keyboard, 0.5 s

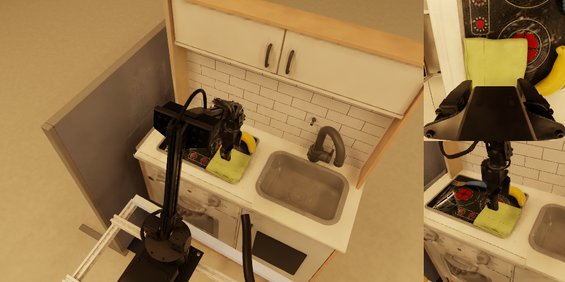R 55 727 552, 0 100 0, 48 0 88, 56. Camera 811, 0 78 62, 100 0 0

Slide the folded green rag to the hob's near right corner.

esc
